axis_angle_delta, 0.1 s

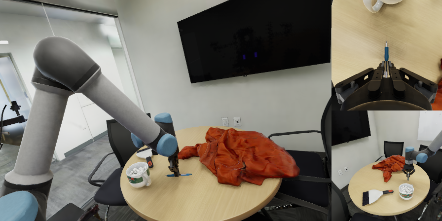R 537 -92 63, 0 0 -100, 94 34 0, 10. Camera -19 -514 561, 79 56 -25, 52 -82 -23

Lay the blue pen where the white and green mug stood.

position: 3.7 6.8 -0.6; rotation: 0.42 0.91 0.02 0.4; gripper: 0.0
